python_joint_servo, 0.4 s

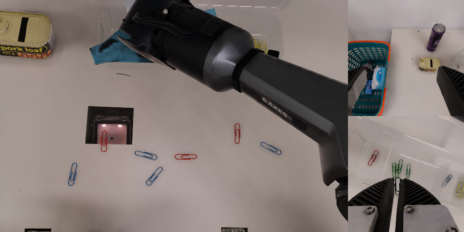R joints 46 106 -78 -24 52 41, 343 -31 78, 42 -1 -91, 30 -94 15, 6. L joints -1 42 -69 0 68 0, 213 290 338, 80 0 -60, 1 -100 2, 94. Camera 7 -11 699, 34 -7 -94, -1 -100 7
right.servo_j([0.803, 1.857, -1.358, -0.419, 0.910, 0.719])
right.gripper.move(0.006)
left.servo_j([-0.013, 0.739, -1.202, -0.006, 1.191, 0.004])
left.gripper.move(0.094)

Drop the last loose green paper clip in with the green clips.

right.servo_j([0.796, 1.860, -1.377, -0.449, 0.904, 0.753])
right.gripper.move(0.002)
